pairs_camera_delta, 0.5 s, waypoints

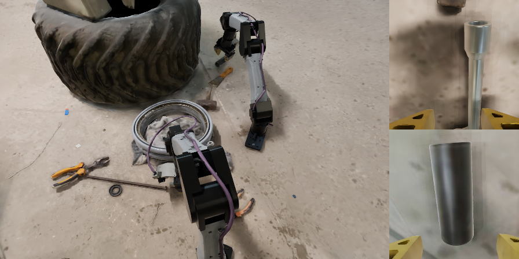R 159 -417 1318, -12 46 88, 71 66 -25, 52. L -34 196 834, 2 69 73, -1 -73 69, 32. Camera 799, 0 -65 -76

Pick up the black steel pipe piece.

R: position x=+13 y=-5 z=+41 rotation rx=+2.0 ry=+0.2 rz=-1.9 grip=-1 | L: position x=-4 y=+9 z=+24 rotation rx=+2.0 ry=-1.1 rz=+0.1
